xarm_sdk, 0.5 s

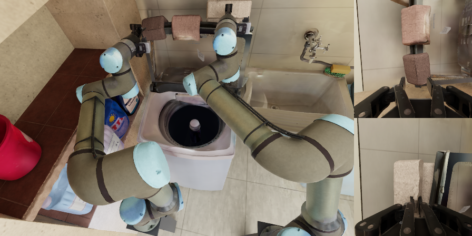R 801 13 564, 97 0 -26, -26 0 -97, 10. L 686 384 542, 95 0 -31, -31 0 -95, 50. Camera -52 -3 1047, 51 22 -83, 21 -97 -13
right.set_servo_cartesian([800.7, 13.0, 564.2, -105.0, -0.2, -89.8])
right.set_gripper_position(96)
left.set_servo_cartesian([685.9, 384.4, 542.4, -108.2, 0.0, -89.9])
left.set_gripper_position(486)

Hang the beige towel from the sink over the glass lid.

right.set_servo_cartesian([784.7, 12.8, 557.0, -102.7, -0.3, -89.8])
right.set_gripper_position(3)
left.set_servo_cartesian([685.9, 384.3, 542.3, -108.2, 0.1, -89.9])
left.set_gripper_position(491)
